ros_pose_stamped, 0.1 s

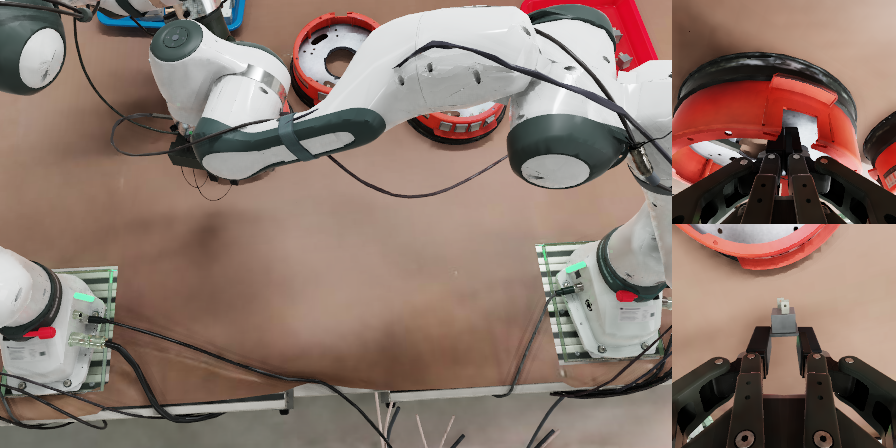R 204 186 137, -4 2 -100, -24 -97 -1, 24. L 434 181 48, -44 -21 -87, 49 -87 -4, 0. Camera -249 8 1085, 34 -2 -94, -7 -100 0
right_pose: {position: {x: 0.2039, y: 0.1865, z: 0.1372}, orientation: {x: -0.992, y: 0.123, z: 0.019, w: 0.009}}
right_gripper: {position: 0.0238}
left_pose: {position: {x: 0.4344, y: 0.1811, z: 0.0478}, orientation: {x: 0.935, y: 0.250, z: -0.249, w: 0.046}}
left_gripper: {position: 0.0003}

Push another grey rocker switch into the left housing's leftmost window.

right_pose: {position: {x: 0.2150, y: 0.2242, z: 0.0986}, orientation: {x: -0.990, y: 0.142, z: -0.001, w: 0.000}}
right_gripper: {position: 0.0000}
left_pose: {position: {x: 0.4361, y: 0.1745, z: 0.0186}, orientation: {x: 0.934, y: 0.250, z: -0.247, w: 0.058}}
left_gripper: {position: 0.0001}
